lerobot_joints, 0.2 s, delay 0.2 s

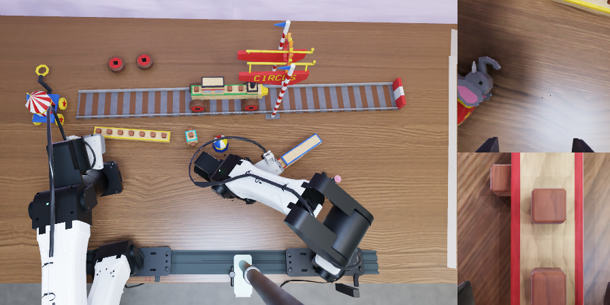R joints 53 108 60 -54 27 113, 220 -78 38, 27 -41 -87, -83 -56 0, 60. L joints 10 52 46 -59 0 0, 204 290 170, 42 7 -91, 19 -98 2, 39. Camera 40 21 912, 28 -2 -96, 0 -100 2
{"right_j1.pos": 53.3, "right_j2.pos": 108.1, "right_j3.pos": 60.4, "right_j4.pos": -53.5, "right_j5.pos": 27.2, "right_j6.pos": 112.7, "right_grip.pos": 63, "left_j1.pos": 10.1, "left_j2.pos": 52.3, "left_j3.pos": 45.7, "left_j4.pos": -59.1, "left_j5.pos": 0.4, "left_j6.pos": 0.0, "left_grip.pos": 41}

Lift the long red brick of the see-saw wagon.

{"right_j1.pos": 52.9, "right_j2.pos": 108.2, "right_j3.pos": 58.8, "right_j4.pos": -52.1, "right_j5.pos": 27.7, "right_j6.pos": 112.1, "right_grip.pos": 61, "left_j1.pos": 10.1, "left_j2.pos": 52.3, "left_j3.pos": 45.7, "left_j4.pos": -59.1, "left_j5.pos": 0.4, "left_j6.pos": 0.0, "left_grip.pos": 40}
